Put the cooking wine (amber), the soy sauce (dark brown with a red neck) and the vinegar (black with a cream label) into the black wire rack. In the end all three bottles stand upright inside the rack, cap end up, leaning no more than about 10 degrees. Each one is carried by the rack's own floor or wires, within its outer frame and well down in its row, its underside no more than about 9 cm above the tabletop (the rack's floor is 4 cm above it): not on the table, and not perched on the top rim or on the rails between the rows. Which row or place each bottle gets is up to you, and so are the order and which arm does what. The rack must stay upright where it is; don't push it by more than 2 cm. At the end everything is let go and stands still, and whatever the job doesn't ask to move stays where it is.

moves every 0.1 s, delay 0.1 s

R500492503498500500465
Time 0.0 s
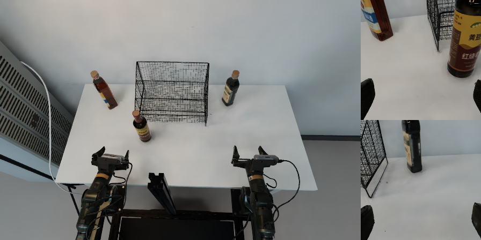C561 R565707332499528596600504500100 L422713332509540591599509487100

R500484506495500501465
R500470516492500501480
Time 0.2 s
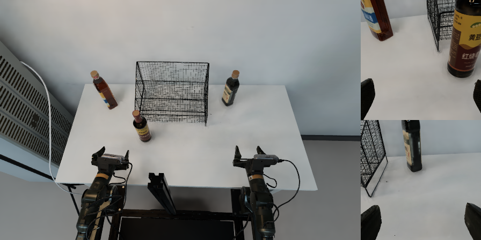C561 R565706333499531595600504499068 L422713332509540591599509487100

R499460525491500502500
R498457537490501501500
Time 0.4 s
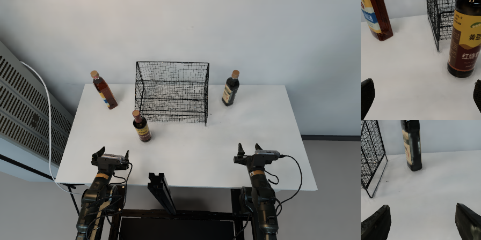C561 R565701336499537593600506498065 L422713332509540591599509487100

R496457545491501501500
R495466547493503500500
